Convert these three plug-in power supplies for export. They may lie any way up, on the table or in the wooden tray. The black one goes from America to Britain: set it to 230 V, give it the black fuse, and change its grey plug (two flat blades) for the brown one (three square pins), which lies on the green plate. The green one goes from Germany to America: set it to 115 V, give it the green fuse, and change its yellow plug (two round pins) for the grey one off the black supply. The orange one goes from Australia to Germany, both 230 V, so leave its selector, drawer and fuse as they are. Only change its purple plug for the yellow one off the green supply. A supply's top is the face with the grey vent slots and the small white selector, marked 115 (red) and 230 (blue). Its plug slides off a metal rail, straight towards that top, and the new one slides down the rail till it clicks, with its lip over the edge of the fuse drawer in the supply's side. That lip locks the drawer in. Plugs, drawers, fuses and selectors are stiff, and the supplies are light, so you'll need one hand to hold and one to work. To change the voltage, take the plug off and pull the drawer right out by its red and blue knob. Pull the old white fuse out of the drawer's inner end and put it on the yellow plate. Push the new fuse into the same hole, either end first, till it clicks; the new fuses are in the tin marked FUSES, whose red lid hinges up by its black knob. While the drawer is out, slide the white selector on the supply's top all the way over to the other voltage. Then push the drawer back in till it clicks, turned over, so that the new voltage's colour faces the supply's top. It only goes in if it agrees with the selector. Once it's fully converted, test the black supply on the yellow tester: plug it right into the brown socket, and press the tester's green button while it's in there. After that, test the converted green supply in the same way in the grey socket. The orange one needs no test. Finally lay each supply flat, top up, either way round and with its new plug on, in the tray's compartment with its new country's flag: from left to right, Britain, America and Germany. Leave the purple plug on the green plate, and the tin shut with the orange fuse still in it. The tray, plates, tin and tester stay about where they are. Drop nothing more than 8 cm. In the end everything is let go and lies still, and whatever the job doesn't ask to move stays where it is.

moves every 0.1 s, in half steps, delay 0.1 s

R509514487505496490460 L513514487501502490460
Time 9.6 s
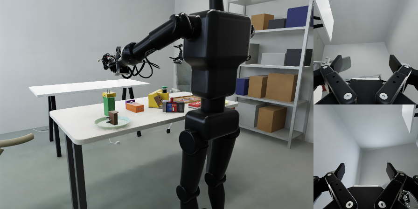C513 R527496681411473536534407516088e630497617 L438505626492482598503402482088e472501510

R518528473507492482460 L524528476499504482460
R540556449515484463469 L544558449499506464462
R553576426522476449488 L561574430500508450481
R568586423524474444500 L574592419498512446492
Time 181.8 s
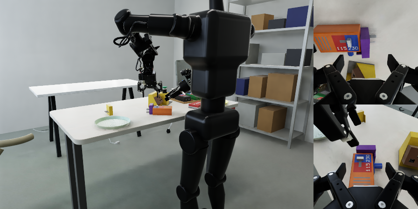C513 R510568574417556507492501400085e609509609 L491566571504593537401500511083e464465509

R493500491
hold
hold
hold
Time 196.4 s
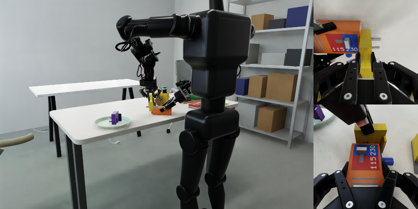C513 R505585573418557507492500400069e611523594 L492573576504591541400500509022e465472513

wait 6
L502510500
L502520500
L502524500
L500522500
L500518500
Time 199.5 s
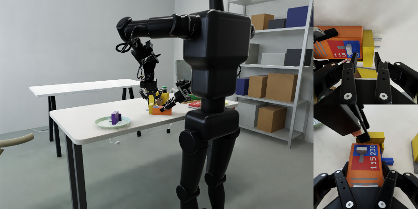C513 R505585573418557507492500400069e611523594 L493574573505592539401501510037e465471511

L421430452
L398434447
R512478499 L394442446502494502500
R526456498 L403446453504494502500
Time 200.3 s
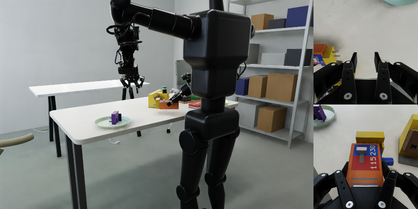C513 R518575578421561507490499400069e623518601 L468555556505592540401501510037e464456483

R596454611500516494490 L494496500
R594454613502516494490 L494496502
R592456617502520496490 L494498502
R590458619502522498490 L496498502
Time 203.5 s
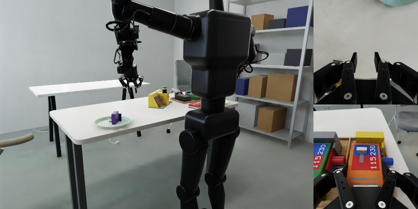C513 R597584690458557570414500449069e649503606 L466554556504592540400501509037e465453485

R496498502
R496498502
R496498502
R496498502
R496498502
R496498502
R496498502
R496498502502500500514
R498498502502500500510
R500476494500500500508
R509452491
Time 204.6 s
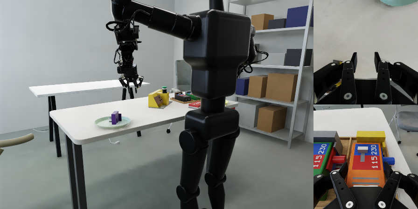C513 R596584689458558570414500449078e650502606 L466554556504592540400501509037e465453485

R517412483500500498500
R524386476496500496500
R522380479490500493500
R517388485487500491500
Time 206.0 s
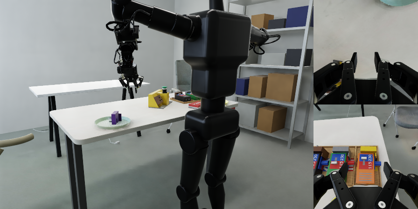C513 R601553682463568563414499449078e665475604 L466554556504592540400501509037e465453485

hold
hold
hold
hold
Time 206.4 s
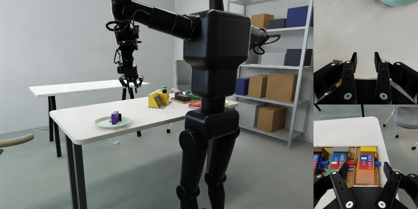C513 R601552682463568563414500449078e665475604 L466554556504592540400501509037e465453485

hold
hold
hold
hold
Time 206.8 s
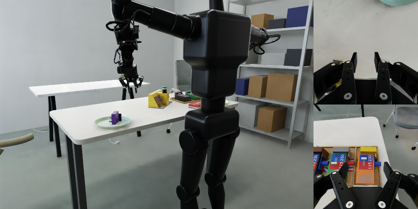C513 R601552682463568563414500449078e665475604 L466554556504592540400501509037e465453485

hold
hold
hold
hold
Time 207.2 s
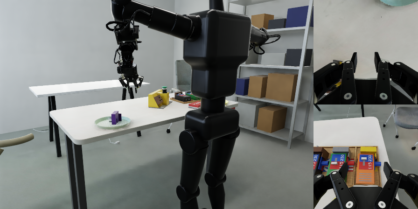C513 R601552682463568563414500449078e665475604 L466554556504592540400501509037e465453485

done
